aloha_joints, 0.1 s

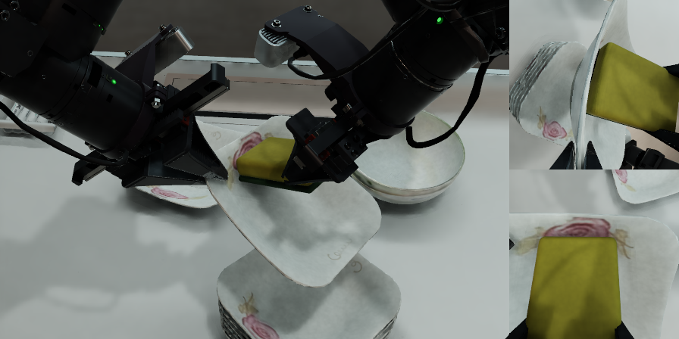R joints 31 105 116 -79 -21 -20, 323 -49 244, 10 48 -87, 82 -53 -20, 47. L joints -31 92 92 -57 27 -41, 306 37 240, 16 -65 -74, 0 -75 66, 7. Camera -25 -28 609, 67 5 -74, 8 -100 0
[-0.542, 1.600, 1.607, -0.994, 0.468, -0.716, 0.08, 0.535, 1.834, 2.025, -1.374, -0.360, -0.357, 0.54]

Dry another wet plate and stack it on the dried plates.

[-0.543, 1.600, 1.607, -0.998, 0.478, -0.712, 0.00, 0.542, 1.934, 2.235, -1.472, -0.370, -0.338, 0.03]
